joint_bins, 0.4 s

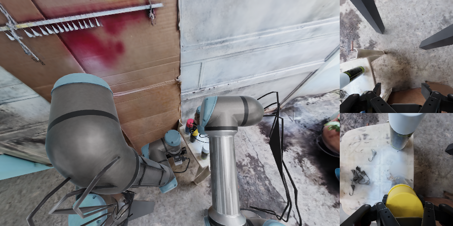R joints 95 -25 93 -156 -86 -27, 602 -105 171, -5 6 -100, -53 84 8, 65. L joints 31 -63 139 -166 -90 -79, 313 42 354, 0 0 -100, -34 94 0, 88. Camera 72 -10 1213, 56 12 -82, 11 -99 -7

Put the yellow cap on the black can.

128 123 130 132 128 128 255 128 128 128 128 128 128 255
